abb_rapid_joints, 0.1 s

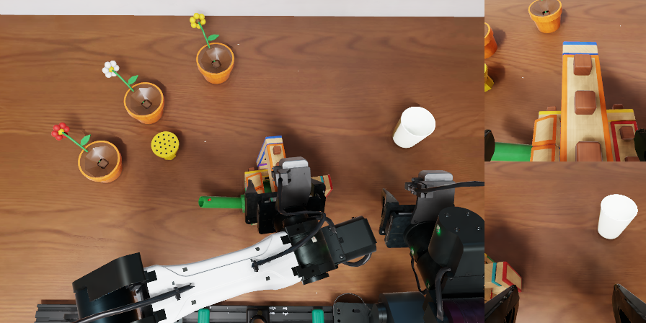R joints 5 25 37 -47 2 2, 207 -245 224, 81 1 -58, 2 -100 0, 61. L joints -73 100 77 -59 -55 -74, 239 -30 197, 82 18 -55, 16 -98 -9, 90. Camera 24 31 901, 34 0 -94, 0 -100 0
T_ROB_R: MoveAbsJ [5.0,25.3,37.1,-47.3,2.0,1.5], vmax, fine, tool0;
T_ROB_R: g_MoveTo 60.6;
T_ROB_L: MoveAbsJ [-73.0,99.9,76.5,-58.9,-55.4,-74.3], vmax, fine, tool0;
T_ROB_L: g_MoveTo 89.6;

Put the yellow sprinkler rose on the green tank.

T_ROB_R: g_MoveTo 61.5;
T_ROB_L: MoveAbsJ [-75.9,100.2,86.1,-69.0,-55.4,-79.5], vmax, fine, tool0;
T_ROB_L: g_MoveTo 90.4;
